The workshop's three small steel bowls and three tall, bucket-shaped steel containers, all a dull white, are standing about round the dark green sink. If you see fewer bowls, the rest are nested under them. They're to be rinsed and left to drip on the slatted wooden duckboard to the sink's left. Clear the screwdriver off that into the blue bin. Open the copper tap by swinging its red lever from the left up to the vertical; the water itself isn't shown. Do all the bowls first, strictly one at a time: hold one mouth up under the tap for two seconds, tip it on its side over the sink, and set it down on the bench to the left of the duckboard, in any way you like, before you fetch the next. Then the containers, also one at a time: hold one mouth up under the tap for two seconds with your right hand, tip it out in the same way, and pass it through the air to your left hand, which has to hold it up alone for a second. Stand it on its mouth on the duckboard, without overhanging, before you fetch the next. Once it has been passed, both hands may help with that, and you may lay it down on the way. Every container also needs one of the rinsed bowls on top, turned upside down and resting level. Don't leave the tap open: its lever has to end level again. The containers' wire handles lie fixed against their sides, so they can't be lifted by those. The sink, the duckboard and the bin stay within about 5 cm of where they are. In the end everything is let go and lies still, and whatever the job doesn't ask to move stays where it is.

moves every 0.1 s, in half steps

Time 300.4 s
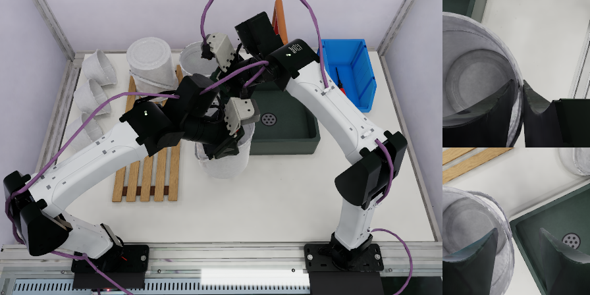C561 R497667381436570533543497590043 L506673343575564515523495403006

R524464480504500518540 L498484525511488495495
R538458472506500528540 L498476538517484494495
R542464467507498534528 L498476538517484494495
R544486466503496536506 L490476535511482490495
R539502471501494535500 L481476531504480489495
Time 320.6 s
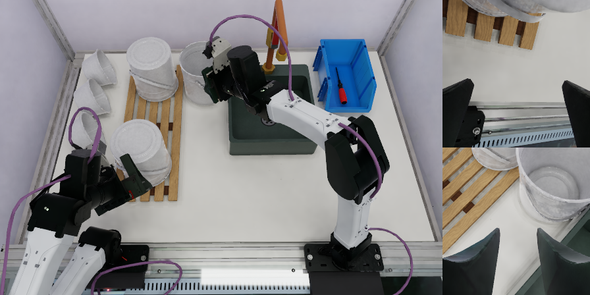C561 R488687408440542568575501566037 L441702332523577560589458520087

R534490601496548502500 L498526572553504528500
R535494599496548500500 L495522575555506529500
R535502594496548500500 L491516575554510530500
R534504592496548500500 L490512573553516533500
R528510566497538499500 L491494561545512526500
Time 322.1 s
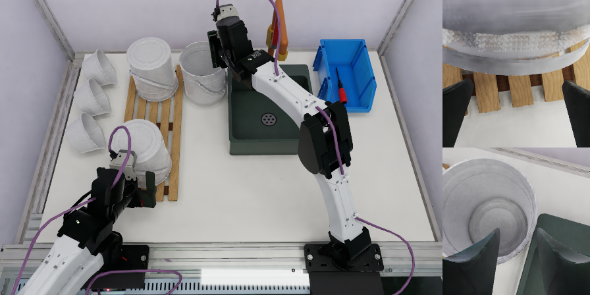C561 R496685434474544586596501528037 L438721344516559579598495483087

R515512533500520500500 L498480529523504507500
R514510526500518500500 L499476527521502503500
R514510520500516500500 L501470526520500500500
R510508517503514501500 L500468524519498498500
R508508518503512501500 L501470522516496497500
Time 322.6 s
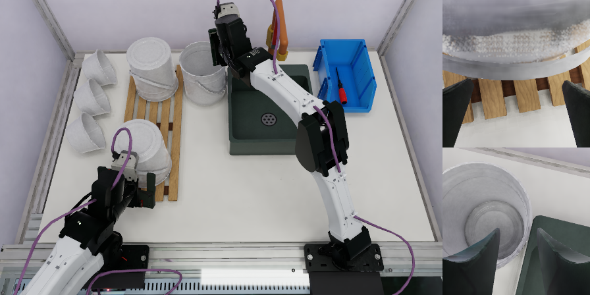C561 R497685436478545587597501524037 L437722346516556581598500480087

R508508516503510501500 L503472521516496497500
R506508517503510501500 L502476519514496496500
R505506515503510501500 L501482513510498498500
R503502512503506501500 L499488507505498497500
R503496507 L499496503
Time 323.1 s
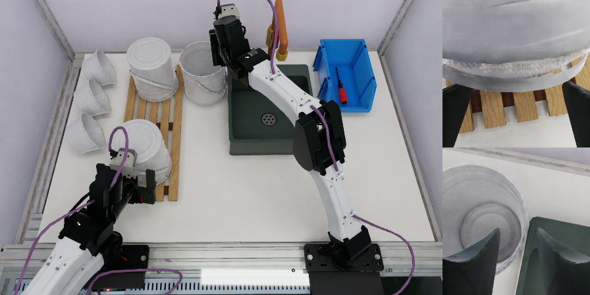C561 R498688438482545587598500520037 L438719348517551585598499481087

R502490504
R499490503
R498490501
R496492502
R496494500
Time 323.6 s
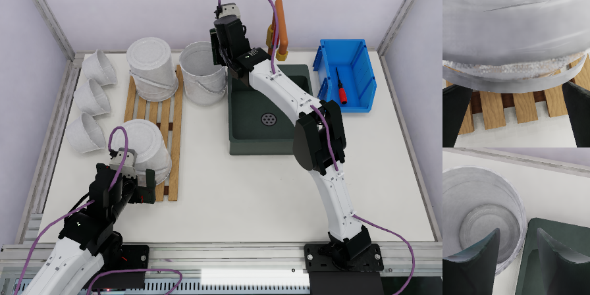C561 R498687439483545588598501519037 L438718348517550585598499481087

R496494500
hold
hold
hold
hold
L507500515498500501500
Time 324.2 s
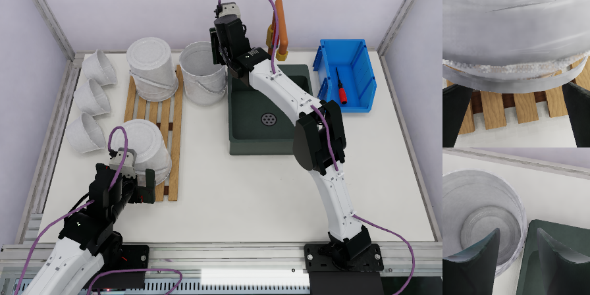C561 R498686439482544588598501519037 L437718348517550585598499481087

L512498530498498501500
L514496555500494500500
L516482577505490497500
L517462603515486495500
L519440623524484491500
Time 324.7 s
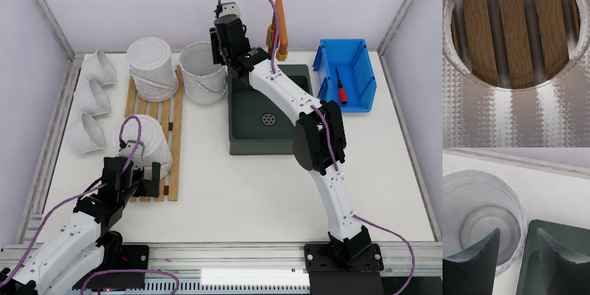C561 R498686439482544588598501519037 L438725355510561579599503485087

L517440603526486490500
L515442603525486488500
L512448602524486489500
L511450592520488491500
L513448600522490490500
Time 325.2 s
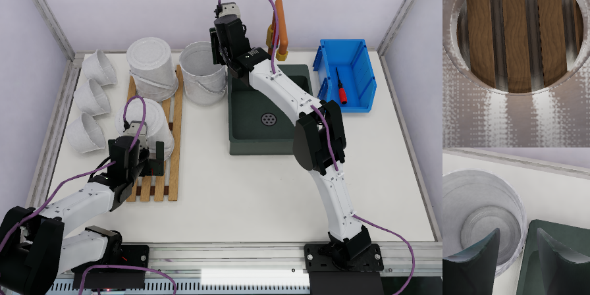C561 R498686439482544588598501519037 L439725369505559581600504492087

L510452588520490491500
L508452589518490492500
L508452575518492492500
L509452566518494492500
L508454560519494493500
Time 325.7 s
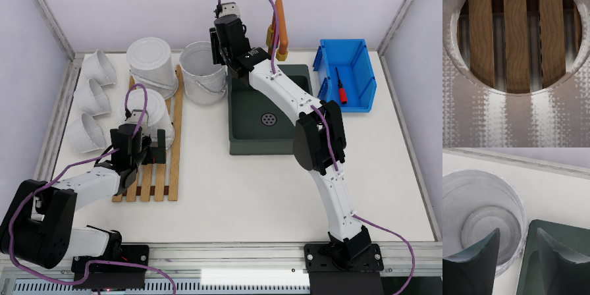C561 R498686439482544588598501520037 L439725378502558581600503495087

L507456563517494494500
L508456560517494494500
L506458557516494492500
L506458552516496492500
L506460550515496493500
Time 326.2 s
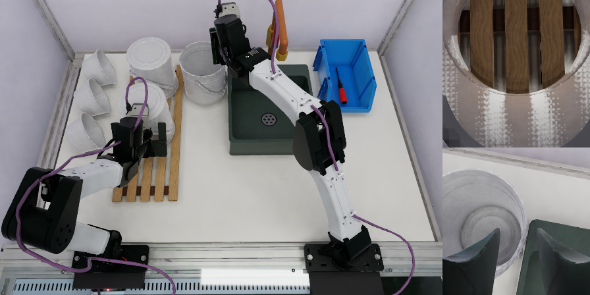C561 R498686439482544588598501520037 L439724383501558582600503496087

L506460550515496493500
L508460545515496493500
L508460541515496495500
L507462534515496495500
L506462532515498495500
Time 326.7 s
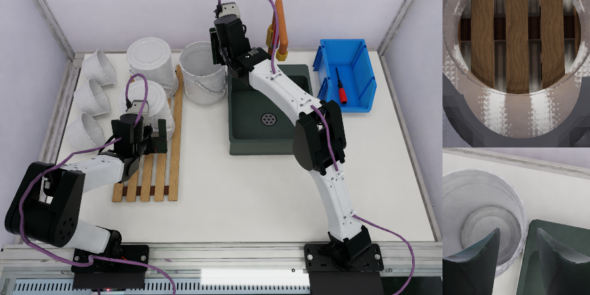C561 R498686439482544588598501520037 L439724386501557582600503497087

L506462532515498495500
L508462532515498493500
L507462530513498494500
L506466523513498494500
L505476515509498496500
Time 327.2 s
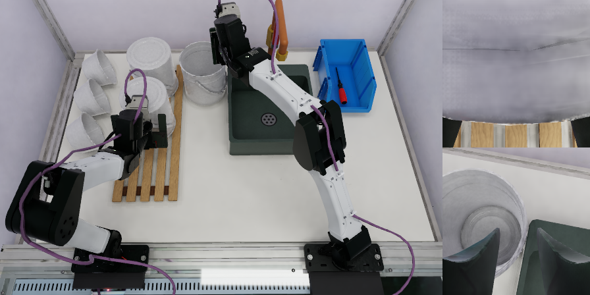C561 R498686439482544588598501520037 L439720389501553585600501498087

L503488505
hold
hold
hold
R501502502 L501484473
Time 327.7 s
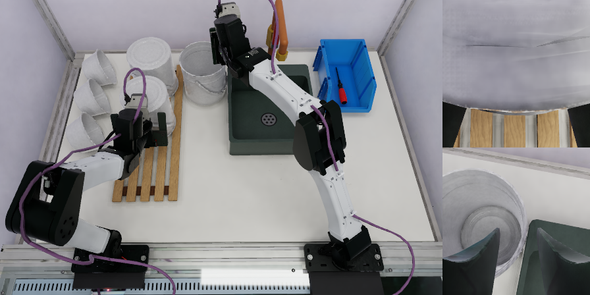C561 R498686439482544588598501520037 L440719390501552585600500498087

R502502504 L500468447
R500504504 L499458421
R499504503 L494488421493500503500
R498516519 L492528411479500507500
R495528533 L487560409468500512500
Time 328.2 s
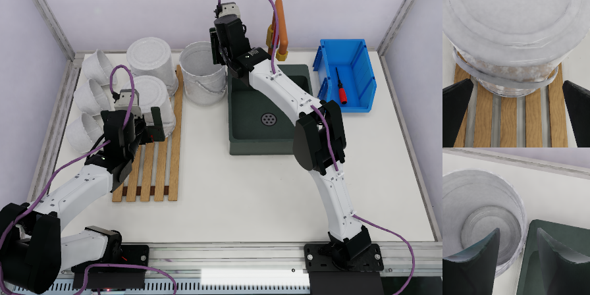C561 R498687439482544588598501520037 L441702385503539592600496499087

R495528533 L488572417466500513500
R497540537 L489564433470500512500
R500540533 L487568449472500511500
R497532537 L486574456472500511500
R496524535 L490570459474502510500
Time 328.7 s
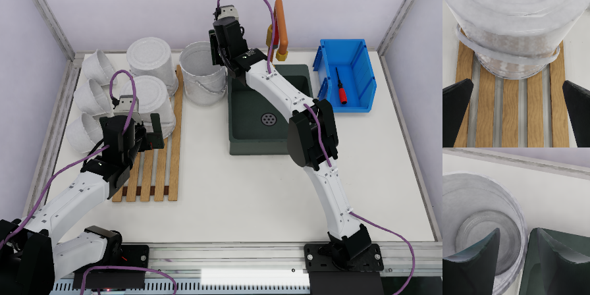C561 R497693444482545587598501519037 L440702380502543590600496500087

R498522529 L491566462476502509500
R500518524 L490564465478502510500
R499516522 L490562465478502510500
R499516522 L492556468480502509500
R499516522 L496536478485502507500
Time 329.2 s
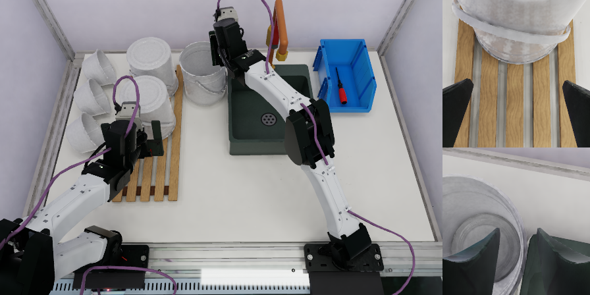C561 R497697446482545587598501519037 L439709376501550587600499500087

R499518522 L499518489493502503500
R500512520 L500508496
R499508518
R500502513
R500500513
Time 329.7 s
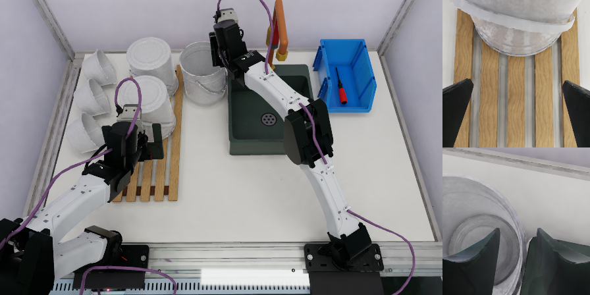C561 R497699447482545587598501519037 L439710374501552585600500499087

R500502513
R500502513
R501502511
R501504506
hold
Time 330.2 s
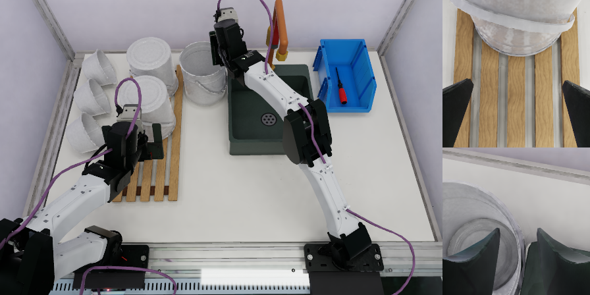C561 R497699449482544588598501520037 L439710374501552585600500499087

hold
hold
hold
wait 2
R499500498500500500463
R500500500500500500463
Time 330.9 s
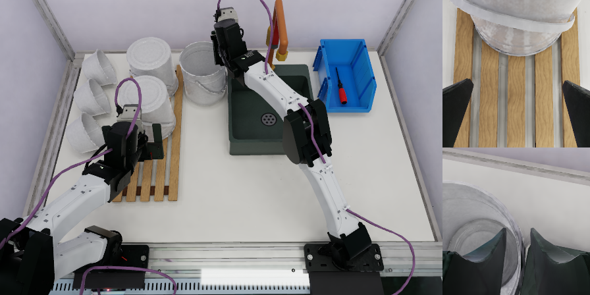C561 R497698449482544588598501520015 L439711375501552585600500499087

R499500498500500500477
R502502499498502501493
R502502499498502501493
R502502499498502501493
hold
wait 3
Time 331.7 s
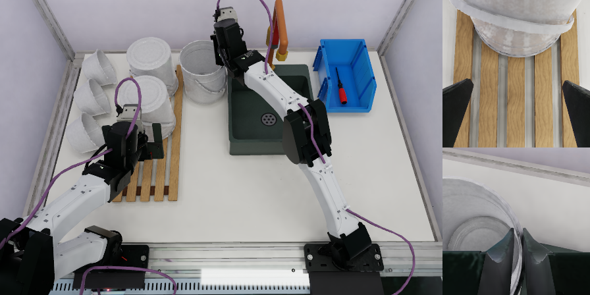C561 R497698449482544588598501520008 L439710375501552586600500499087

R501502497
R501500497
R500488491
R500478485
R499452470
R501428455
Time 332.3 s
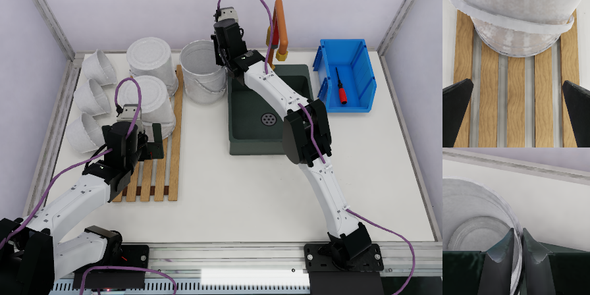C561 R498699449483545588598501519008 L439710375501552586600500499087

R503390435
R500354419
R492358431508498503493
R494366454514498507493
R499380478518500511493
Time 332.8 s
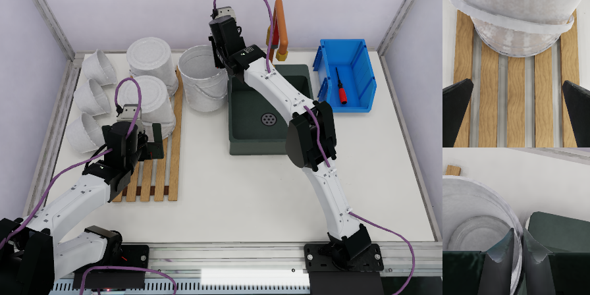C561 R497693439484552584598498520008 L439710375501552586600500499087

R504398494518502511493
R503408497518502511493
R501406497518502511493
R501406497520500510493
R500410500520500510493
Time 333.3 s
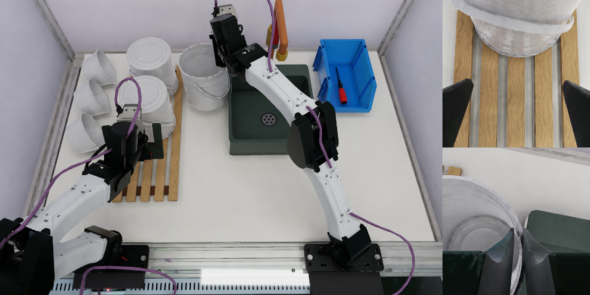C561 R498690438485552584598498519008 L439710375501552586600500499087

R498422501518500509493
R495442504514500507493
R493474508509498505493
R492504506
R493514503
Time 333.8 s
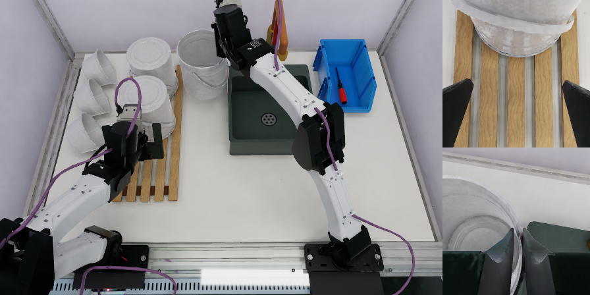C561 R499678438483543589598501518008 L439710375501552586600500499087

R493516503
R494518501
R494518501
R494518501
R494518501
R496518502
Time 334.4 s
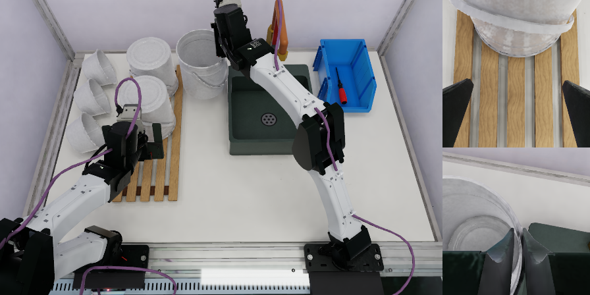C561 R498678438482543589598501519008 L439710375501552586600500499087

R498518501
R498518501
R498518501
R498516501
R502486471
R505452438498500501493
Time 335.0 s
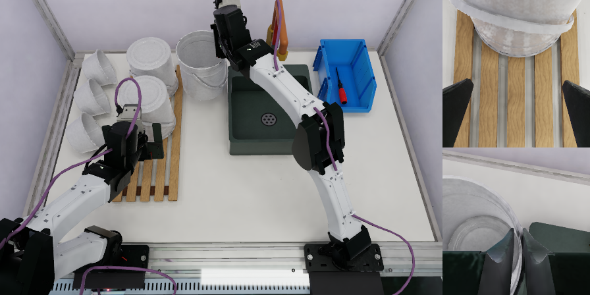C561 R498681438482545588598501520008 L439710375501552586600500499087

R515424403497500503493
R527378377502498508493
R528354403510500513493
R526362442516504515493
R534398449510504513493
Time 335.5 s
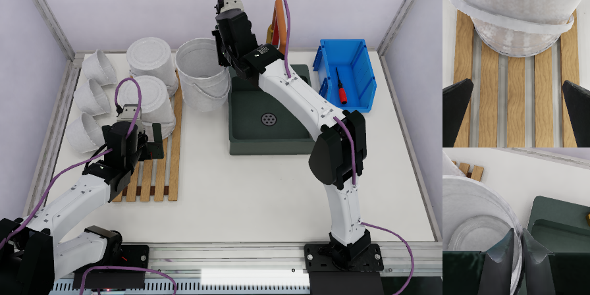C561 R499669423478545587597502523008 L439710375501552586600500499087

R543448436499502507493
R550470417492498502493
R556462406490494502493
R557446403494492505493
R559444400494490507493
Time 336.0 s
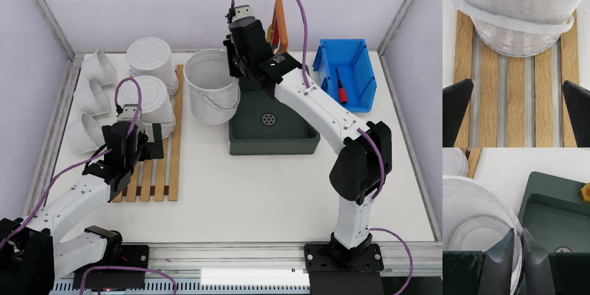C561 R506668410476549584596503526008 L439710375501552586600500499087

R566460404492490506493
R567480407487488501493
R572498414484486499493
R579514424483486497493
R585522427482484495493
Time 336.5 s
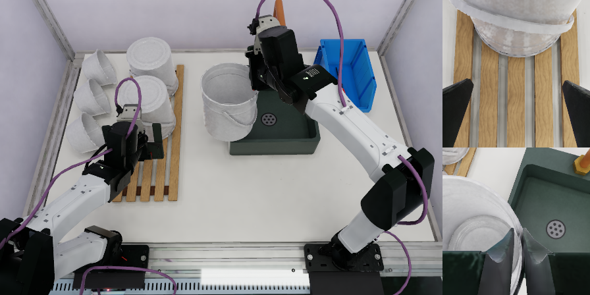C561 R517666395469553579594506532008 L439710375501552586600500499087

R576520436483484497493
R580520454487484495493
R581522469489482496493
R562520478490484498493
R560518496495486498493
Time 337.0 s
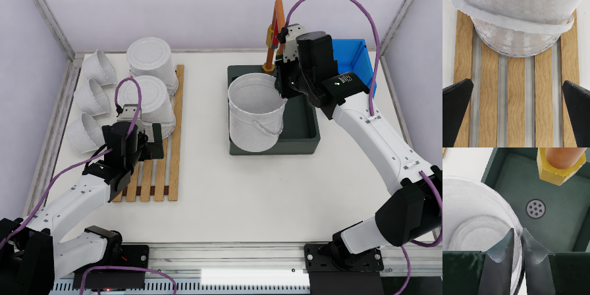C561 R532670392467558575593506536008 L439710375501552586600500499087

R554512512499486498493
R537508509500486500493
R541508527503490501493
R540508543506492499493
R529512539503492501493
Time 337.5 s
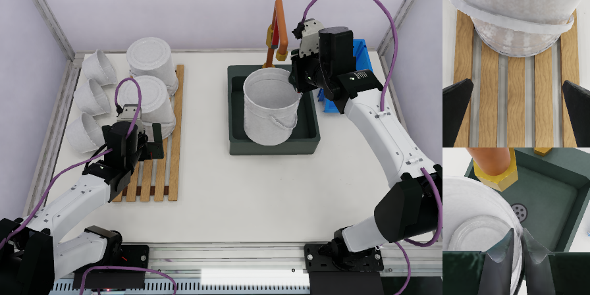C561 R543671398466555576592504538008 L439710375501552586600500499087

R530512550504494500493
R528504551507494501493
R525492554510494502493
R523482553512496503493
R517472547512496503493
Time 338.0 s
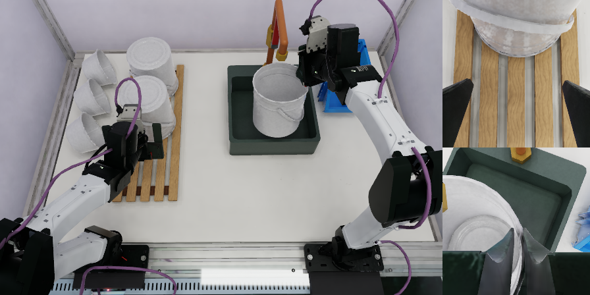C561 R549677407468555577593502537008 L439710375501552586600500499087

R510466540513496505493
R506464532511494504493
R506466528509496505493
R506472523508496503493
R506474522506496504493
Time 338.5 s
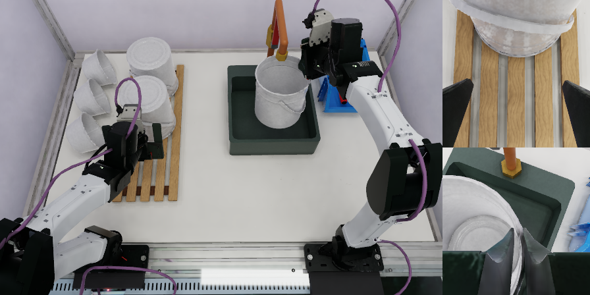C561 R551675413468551580593501537008 L439710375501552586600500499087

R507476521506496504493
R506476523506496504493
R506474517506496504493
R503472512505496502493
R501470506505496502493
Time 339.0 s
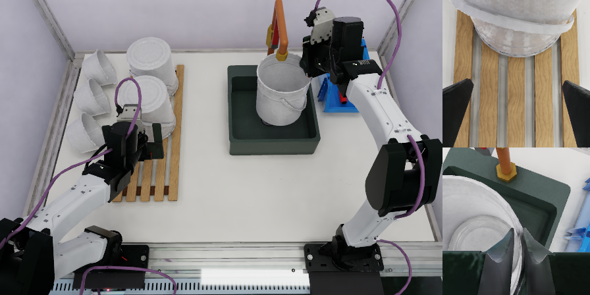C561 R552676415468550580593500537008 L439710375501552586600500499087

R498472505503496503493
R498474505503496503493
R498474505503496503493
R499478503
R501490497
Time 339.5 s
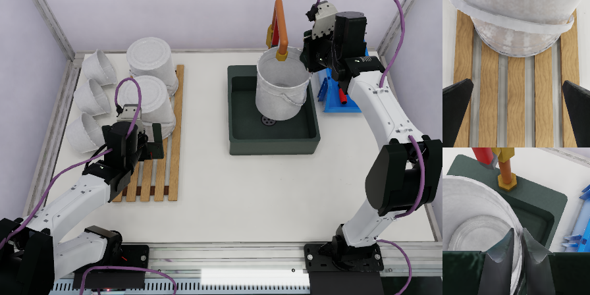C561 R552672417466547582592500538008 L439710375501552586600500499087

R502504495
R501512493
R499510494
R500508496
R501506497
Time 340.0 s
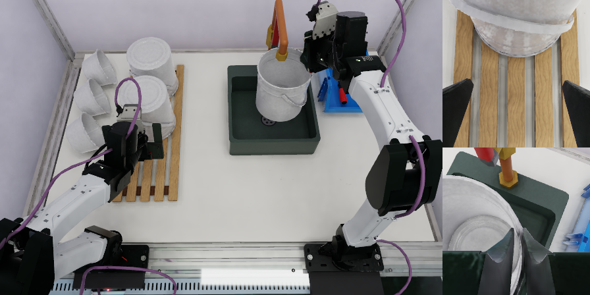C561 R552672416466548581592501539008 L439710375501552586600500499087

hold
hold
hold
L507492497500506500460
L515482493498510501460
L521474488499514503464
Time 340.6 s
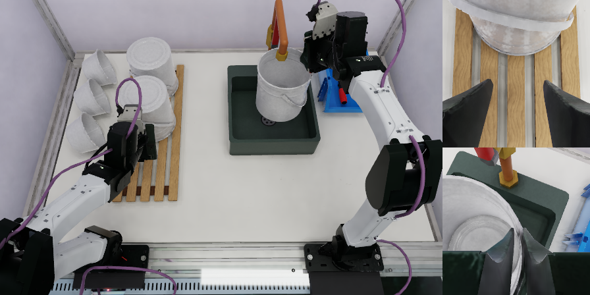C561 R552672416466548581592501539008 L439711374502553585600501498047

L527464487501518502490
L531450490503520501494
L532446494504520500500
L532448492503520501500
L533452489502520499500
